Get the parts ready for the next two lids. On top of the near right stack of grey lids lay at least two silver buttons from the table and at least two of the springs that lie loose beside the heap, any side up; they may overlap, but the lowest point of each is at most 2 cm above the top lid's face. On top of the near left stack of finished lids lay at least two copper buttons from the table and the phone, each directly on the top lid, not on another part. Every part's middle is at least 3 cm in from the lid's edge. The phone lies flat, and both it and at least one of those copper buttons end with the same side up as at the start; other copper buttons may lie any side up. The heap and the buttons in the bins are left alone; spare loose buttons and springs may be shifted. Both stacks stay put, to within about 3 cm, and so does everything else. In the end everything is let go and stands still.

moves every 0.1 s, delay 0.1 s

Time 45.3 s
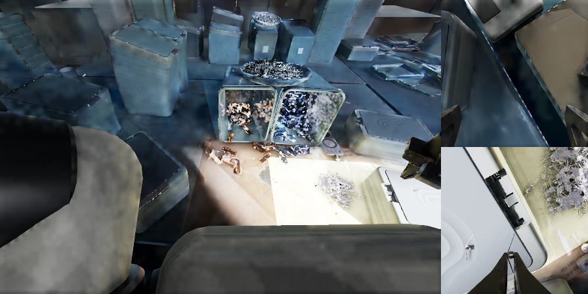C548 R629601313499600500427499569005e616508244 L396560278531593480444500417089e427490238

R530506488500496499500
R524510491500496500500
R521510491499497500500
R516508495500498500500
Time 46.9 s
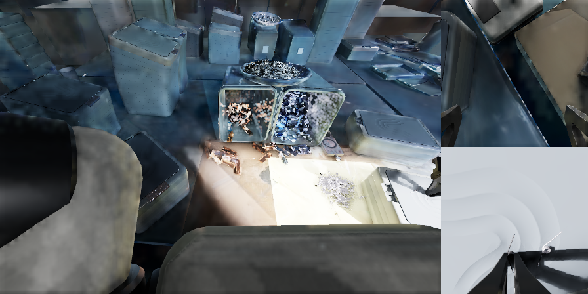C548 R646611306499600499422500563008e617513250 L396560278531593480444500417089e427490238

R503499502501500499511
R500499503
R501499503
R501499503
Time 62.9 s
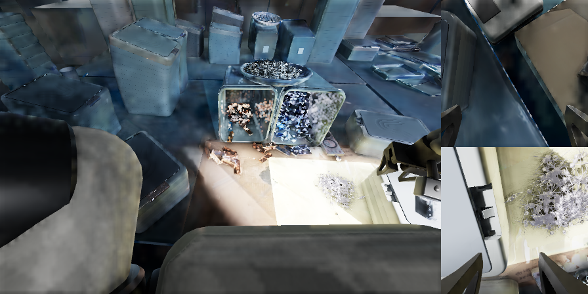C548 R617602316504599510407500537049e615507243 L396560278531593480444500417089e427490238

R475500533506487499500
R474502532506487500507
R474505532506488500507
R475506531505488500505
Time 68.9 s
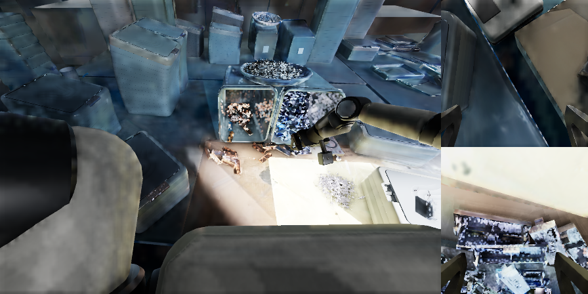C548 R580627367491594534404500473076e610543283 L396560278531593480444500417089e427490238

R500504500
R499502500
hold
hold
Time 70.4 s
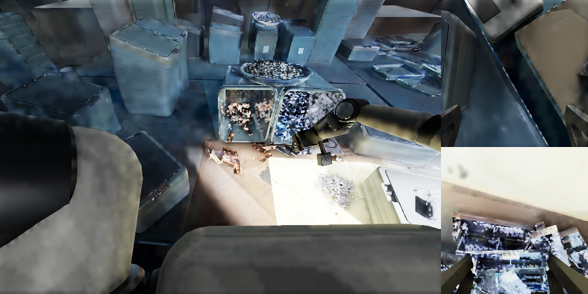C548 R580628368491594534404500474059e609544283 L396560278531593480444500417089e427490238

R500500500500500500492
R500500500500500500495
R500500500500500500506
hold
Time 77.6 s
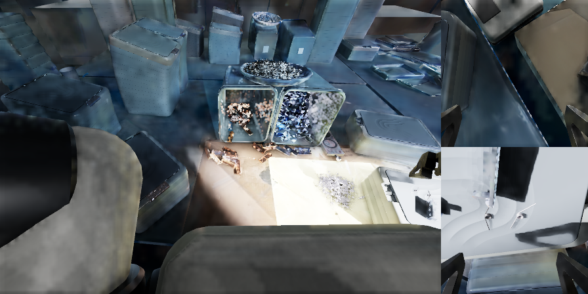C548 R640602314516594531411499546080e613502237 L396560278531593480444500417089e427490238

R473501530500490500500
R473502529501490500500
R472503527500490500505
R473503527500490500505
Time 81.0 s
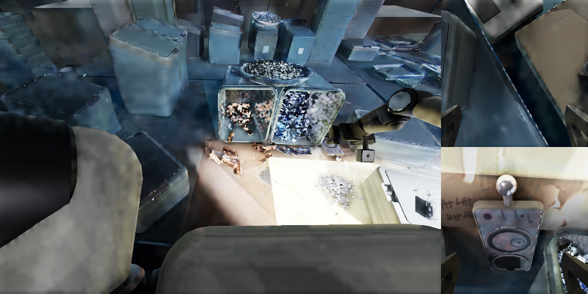C548 R615619365501593535400500502087e617539274 L396560278531593480444500417089e427490238

R500503502500499500500
R500504502
R500504503
R500504503
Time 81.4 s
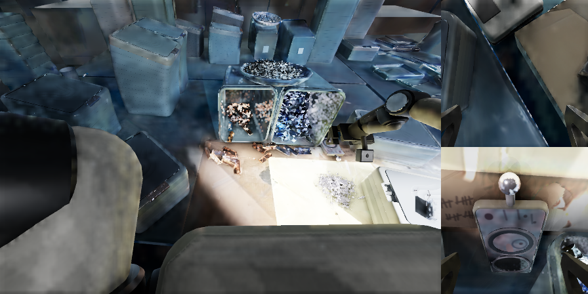C548 R616620366501593536400501501087e616540275 L396560278531593480444500417089e427490238

R499503502
R499503502
R500504502500499501500
R500505502
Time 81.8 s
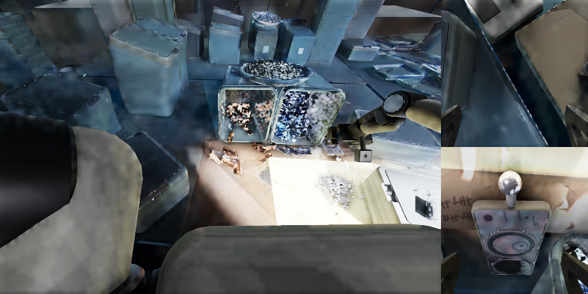C548 R616622367500593536400500500087e615542276 L396560278531593480444500417089e427490238

R500505501
R499504501
R499504502
R499504502
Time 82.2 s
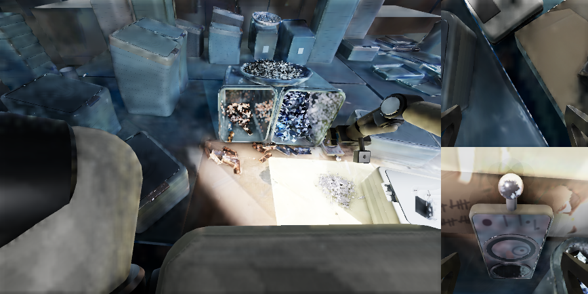C548 R616624368500594535400500500087e615543277 L396560278531593480444500417089e427490238

R499504501
R499504502
R500504502
R499504502
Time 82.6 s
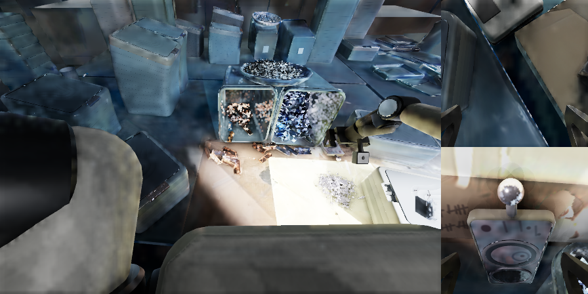C548 R616626367500594535400500500087e614544278 L396560278531593480444500417089e427490238

R499503503
R500503504
R500504504
R499504503
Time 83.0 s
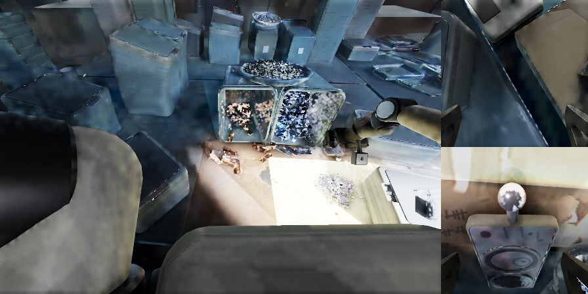C548 R616627368500594534400500500087e614546278 L396560278531593480444500417089e427490238

R499503503
R499503503
R499504504
R499505503
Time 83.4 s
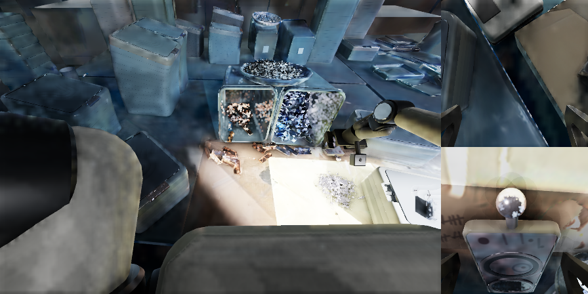C548 R616629368500594534400500500087e613547279 L396560278531593480444500417089e427490238

R499503503
R500502503
R500502503
R500503503
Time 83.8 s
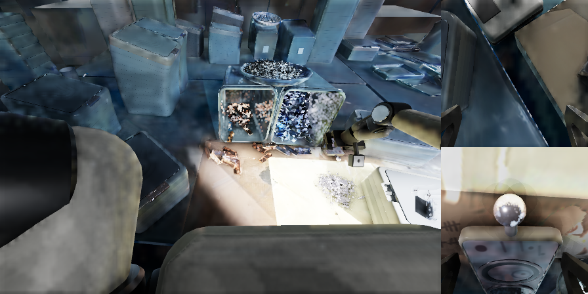C548 R616631368500594534400500500087e613548279 L396560278531593480444500417089e427490238

R499504502
R499504503
R499504503
R499502502
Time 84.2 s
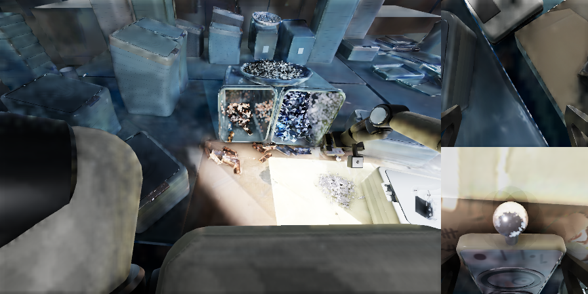C548 R616632368500594535400500500087e613549279 L396560278531593480444500417089e427490238

R500500500500500500500
hold
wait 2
R500500500500500500460
R500500500500500500460
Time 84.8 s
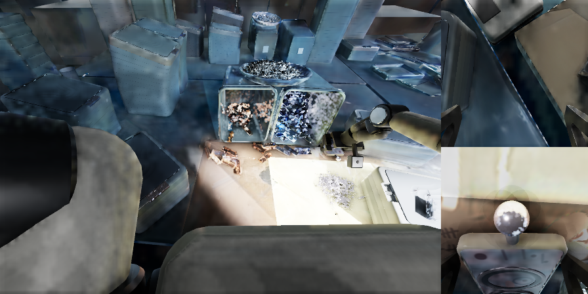C548 R616632369500594535400500500075e612549280 L396560278531593480444500417089e427490238

R500499501500500500460
R499499501500500500460
R499499501500500500460
R499499501501500500460
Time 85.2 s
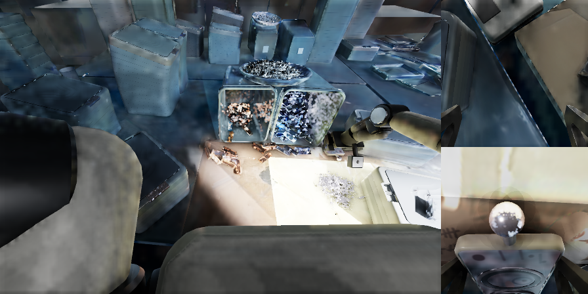C548 R616632369500594535400499500072e613548279 L396560278531593480444500417089e427490238

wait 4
R500484498
R500468495
R502455483
R508446476
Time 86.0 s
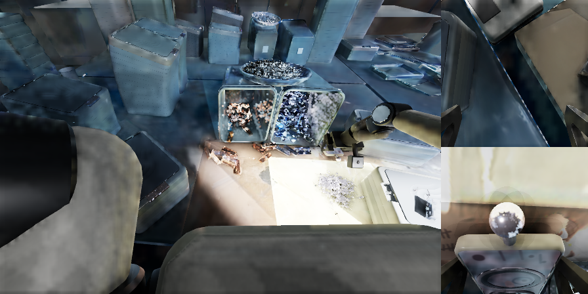C548 R613628366498594533400498499072e615545276 L396560278531593480444500417089e427490238

R508449465
R508456460
R509460457
R509458459
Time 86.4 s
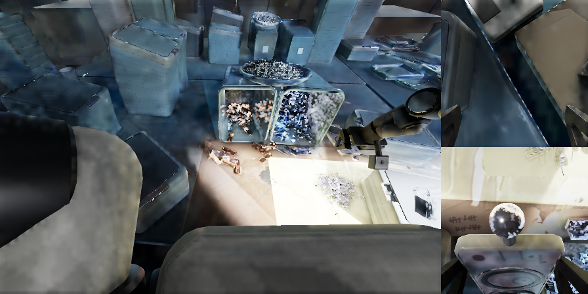C548 R613611349498594533400498499072e619524261 L396560278531593480444500417089e427490238

R500457461502498498490
R490458462502496498490
R478470474502495499490
R472480485502496499490
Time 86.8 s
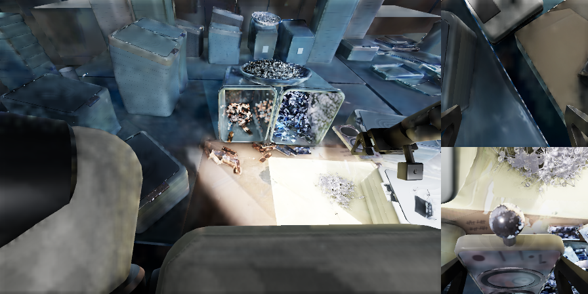C548 R610598333498594534400500494072e618510249 L396560278531593480444500417089e427490238

R470486492502497499490
R465488494502496500490
R468490496502496499490
R467491498502496499490
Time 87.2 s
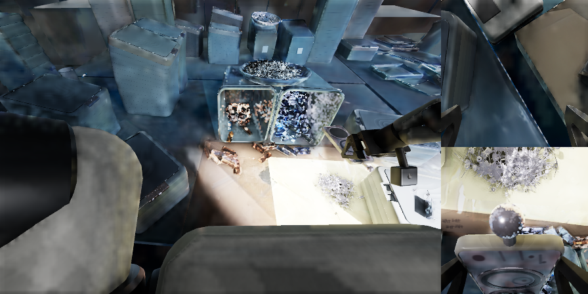C548 R596596330496594535401500488072e616507245 L396560278531593480444500417089e427490238

R465492498502496499490
R464492498502495500490
R462493498501495500490
R462493498501495500490
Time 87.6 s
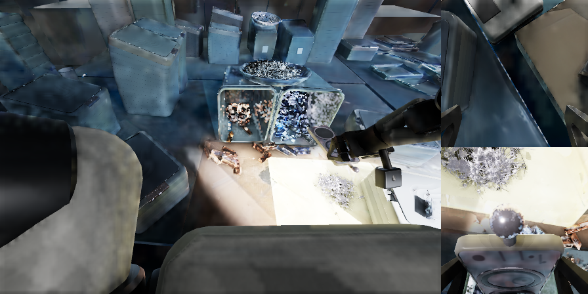C548 R583595328495593535401501483072e616507245 L396560278531593480444500417089e427490238

R461493497502494500490
R461493496501494500490
R462493497501495500490
R462494497502494500490
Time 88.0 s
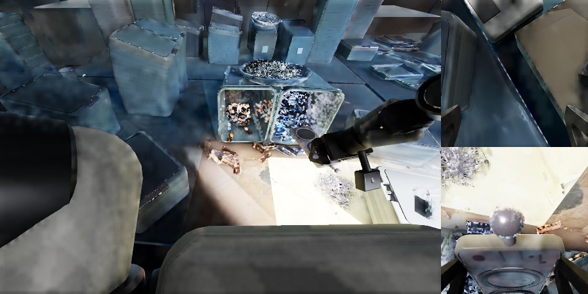C548 R569594326493593535403502477072e617509248 L396560278531593480444500417089e427490238

R461494496502494500490
R461494496501494500490
R460493497501494500490
R461493496502494500490e493501518
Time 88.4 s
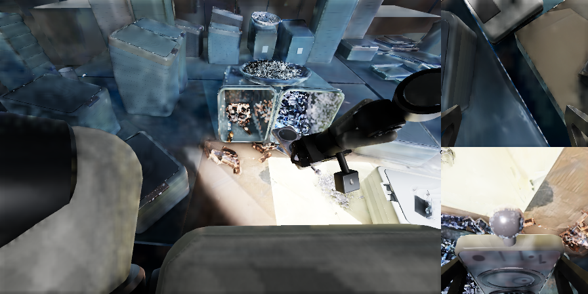C548 R555593324491593536405502470072e617513254 L396560278531593480444500417089e427490238

R460493495502493500490e491498519
R463488503504493499490
R464486508505495499490
R463494498501495500490
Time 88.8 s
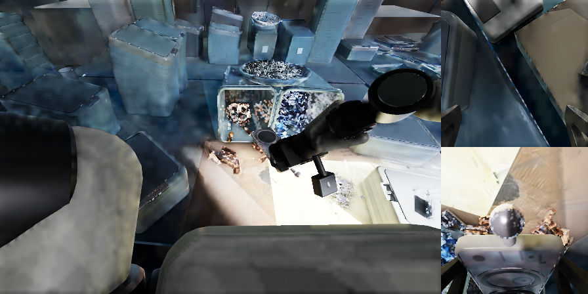C548 R539592321488593536407502463072e615515263 L396560278531593480444500417089e427490238

R462494497502494500490
R463494497502494500490e485498526
R463495496501494500490e482495527
R463491501503494500490
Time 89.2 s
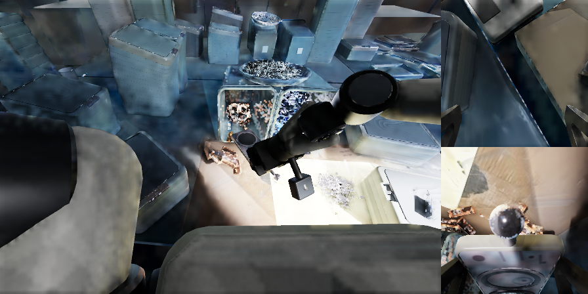C548 R527591319485593534410502457072e611518272 L396560278531593480444500417089e427490238

R463491502503495500490
R463495497501494499490
R462495498502494499490
R462495498502495500490e475498526
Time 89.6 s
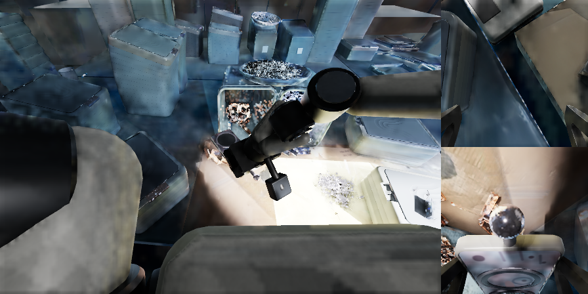C548 R510590317483592535414503449072e603520284 L396560278531593480444500417089e427490238

R462496497502495500490e473497525
R463496497502494500490
R463496497502494500490
R463497497501495500490
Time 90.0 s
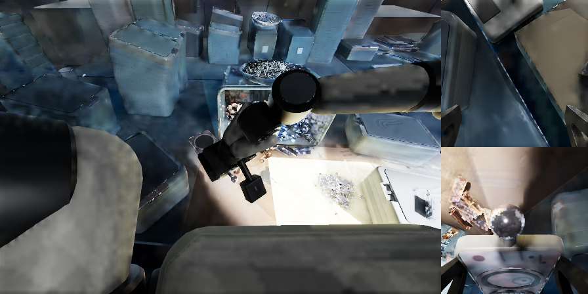C548 R498590315480592535417503444072e593521293 L396560278531593480444500417089e427490238

R461497498502495500490
R461496498502495500490
R461496497502495500490
R461495497502495500490
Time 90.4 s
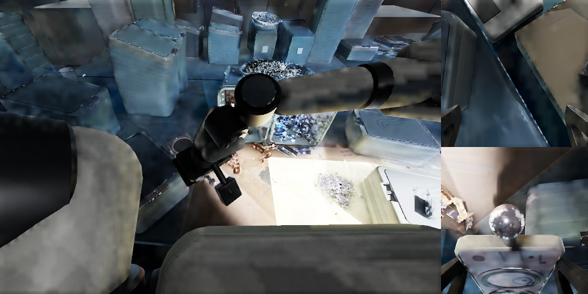C548 R484590313478592534421504438072e581524301 L396560278531593480444500417089e427490238

R462495497502495501490
R461495497501495501490
R461496497501496500490
R462496497502495500490
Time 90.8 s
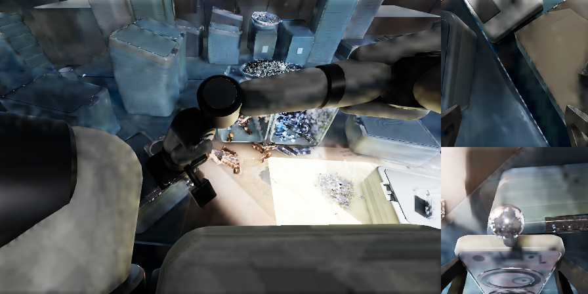C548 R469590311475591533425504434072e568526306 L396560278531593480444500417089e427490238

R461497494502495500490e465510507
R461497495501495500490e464510505
R461497494500495501490
R465503495501495500490
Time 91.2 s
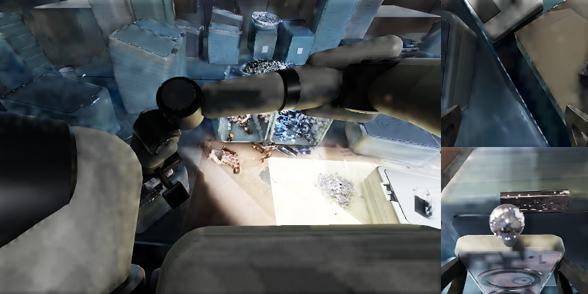C548 R453590309474591532429505430072e553530308 L396560278531593480444500417089e427490238

R469507496501496501490
R475510495500496500490
R482509495500497500490
R486505497
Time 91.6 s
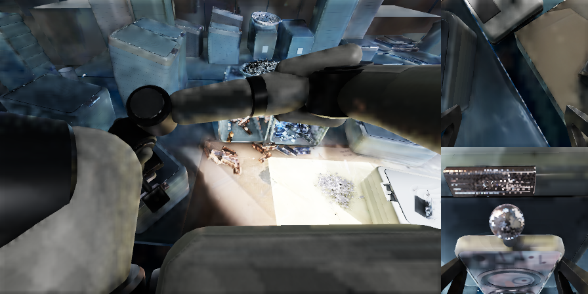C548 R444594308473591532431505427072e543532307 L396560278531593480444500417089e427490238

R490505498
R493507499
R494507500
R495505500
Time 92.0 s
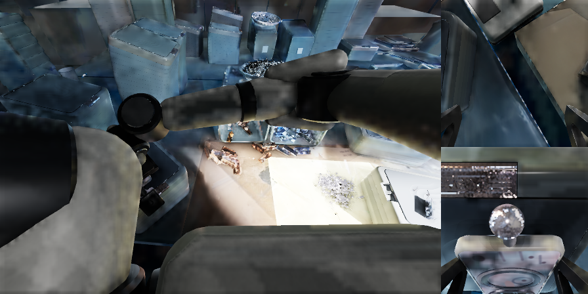C548 R441597307473591532432506427072e540533307 L396560278531593480444500417089e427490238

R495504500
R495503500
R496503500
R496503500
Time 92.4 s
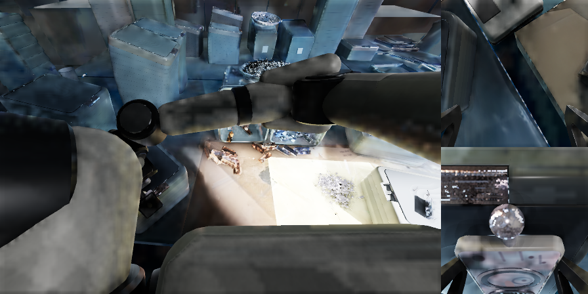C548 R440598307472591532432505427072e539534307 L396560278531593480444500417089e427490238

R497503501
R498503501500499500518
R500502500500499500518
R501502500500499499517
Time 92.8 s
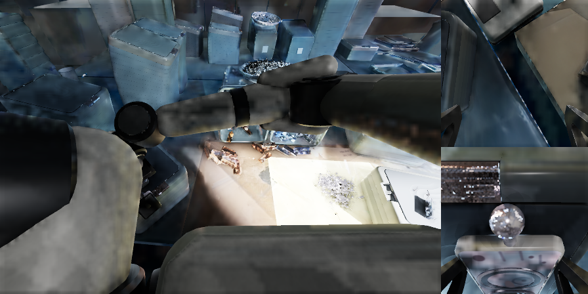C548 R438599307471590532432505427079e538534306 L396560278531593480444500417089e427490238

hold
hold
hold
hold
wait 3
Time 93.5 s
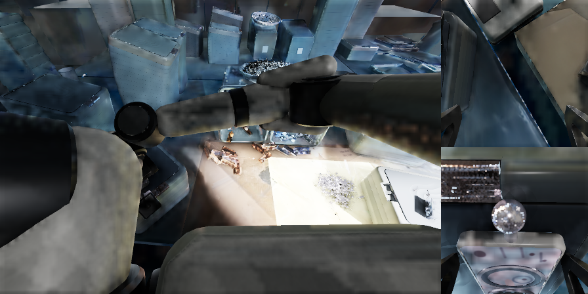C548 R438599307471590532433505426089e538534306 L396560278531593480444500417089e427490238

hold
R501485501
R502470501
R513468508499506500500
R527477514499511499500
R531489517499512498500
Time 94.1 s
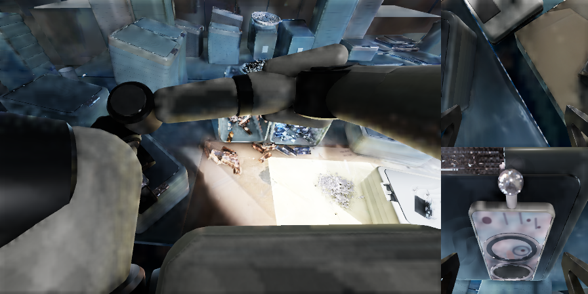C548 R443591307474592531430505429089e542531307 L396560278531593480444500417089e427490238

R530491519499513499494
R531493517498514500494
R531496516498514499495
R531496518498515499500
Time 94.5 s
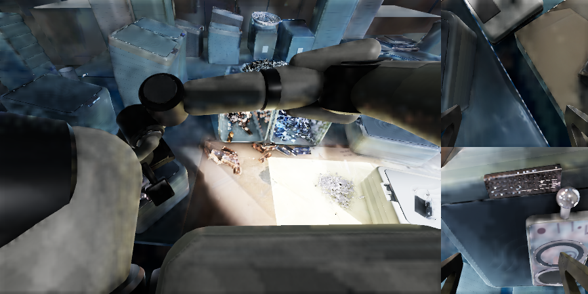C548 R455590314482593532419505441083e552530308 L396560278531593480444500417089e427490238

R532495517497516500500
R527495515498513500500
R529496516498514499492e521485495
R531496515497516500492e522482493
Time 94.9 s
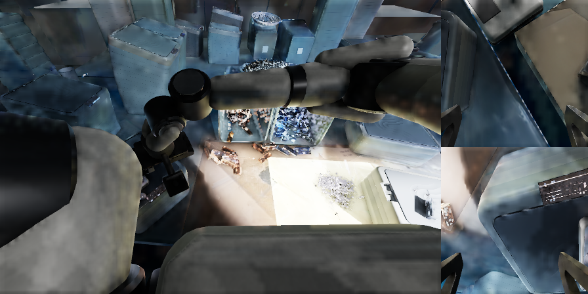C548 R466590319489595531410504456079e561528307 L396560278531593480444500417089e427490238

R526496514499513500495
R527498514498513500500
R531498513496515500500
R525498511497513500500e516487493
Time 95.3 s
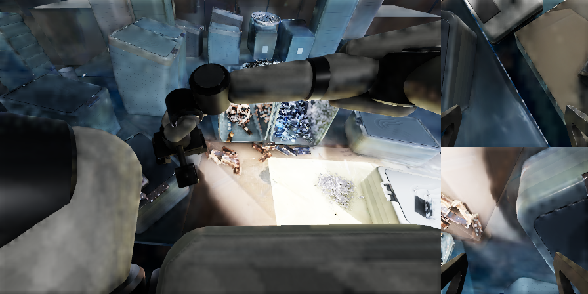C548 R477590324495596528404503472074e568524305 L396560278531593480444500417089e427490238

R526500513498514500492e515486492
R529501515497516500492
R524500513498513500495
R526504513498514500500
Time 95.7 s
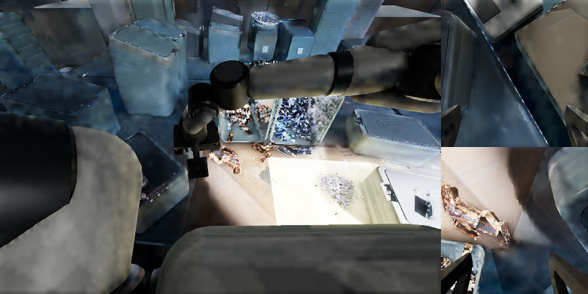C548 R487591330501597525401503490066e574522303 L396560278531593480444500417089e427490238

R529507512496516501500
R523506509497513501500
R524509510497513501492e512496493
R527511511496516501492e513497493
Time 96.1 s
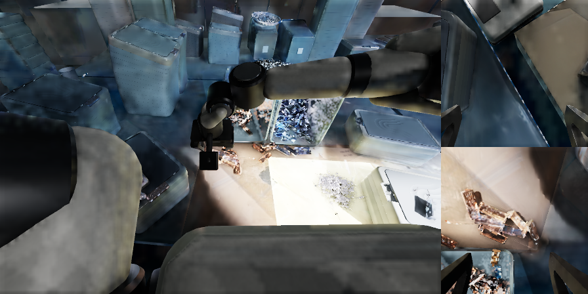C548 R495594333504598521400503505064e580522301 L396560278531593480444500417089e427490238

R523507511498513501495
R525507516499514501500
R526511513497516502500
R523510511497514501500
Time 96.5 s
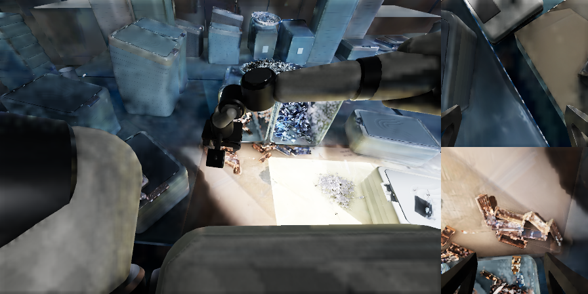C548 R503598336505599516402502520058e583522299 L396560278531593480444500417089e427490238

R526512513497514501492
R527512513497516503492
R525510512498514502495
R527510513498514501500
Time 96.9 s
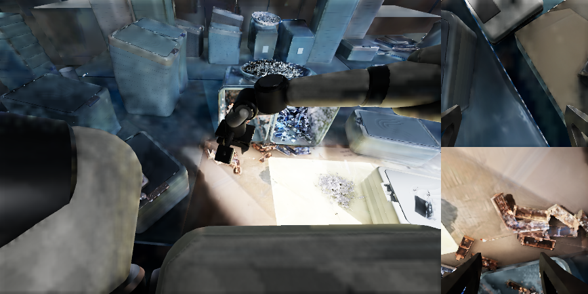C548 R514604341506599510408502540049e588525297 L396560278531593480444500417089e427490238

R527512513497515503500
R524511512497514503500
R528511515498515502492
R527510515499515503492
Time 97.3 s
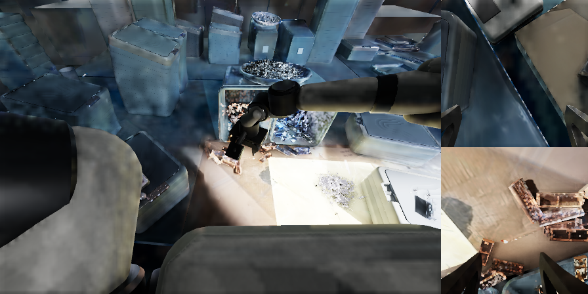C548 R522609344505600505414502552048e592527296 L396560278531593480444500417089e427490238

R527511514499514502495
R530514514498515502500
R526513514499514503500
R526513514499513502500
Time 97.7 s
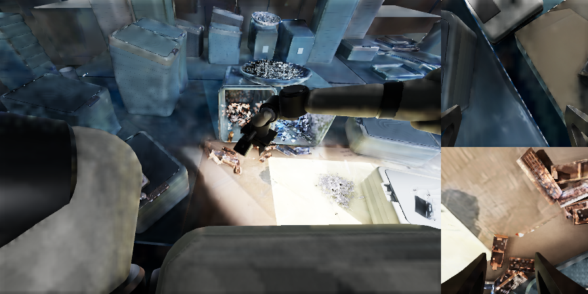C548 R532615350502600502425500567041e595530294 L396560278531593480444500417089e427490238

R519509509499509501500
R514506508500506501495e506509497
R512506508500505501495e506509497
R514508506500504501500
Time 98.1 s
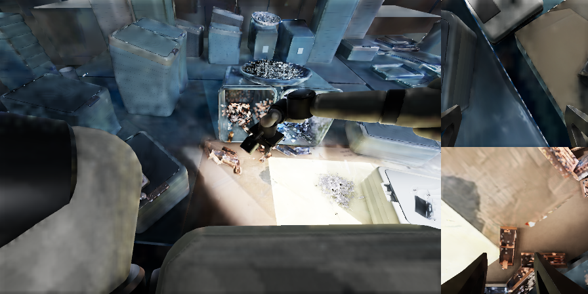C548 R538619353500600500432500573036e597533293 L396560278531593480444500417089e427490238

R512507505500503500500
R509502506
R507500507501502500500
R506500506
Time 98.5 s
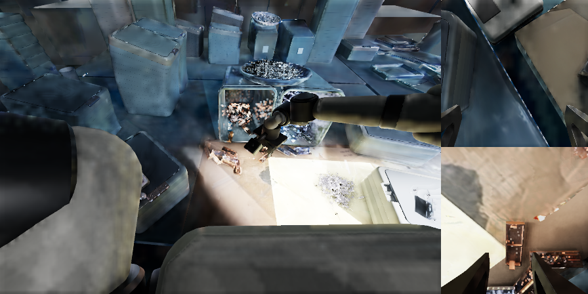C548 R541622353501600499433501574036e598534293 L396560278531593480444500417089e427490238

R507501506501502501500
R506501505
R507501505501503500500
R506500504
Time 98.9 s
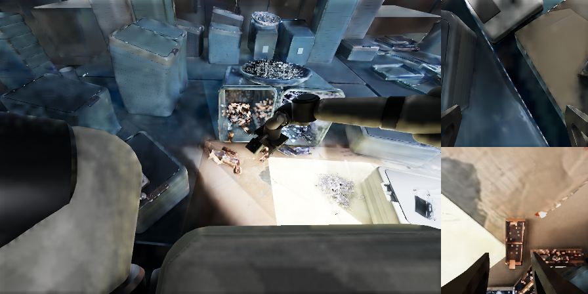C548 R542623354500600499434501575036e598535293 L396560278531593480444500417089e427490238

R505499505
R504498505
R504498504
R502497504
